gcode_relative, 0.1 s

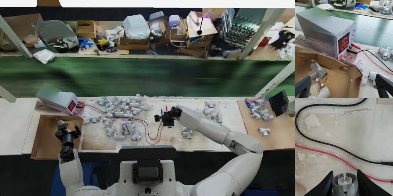R 495 -142 73, 0 30 -95, 100 6 2, 33. L 433 480 213, 90 26 -36, 28 -96 2, 89. Camera 29 20 1322, 48 -3 -88, -2 -100 2

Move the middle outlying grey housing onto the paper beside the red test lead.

T1 G91 G1 X-3.0 Y6.3 Z1.3 A0.3 B-0.1 C-4.1 S17.8
T2 G91 G1 X0.0 Y0.0 Z0.0 A0.0 B0.0 C0.0 S89.3
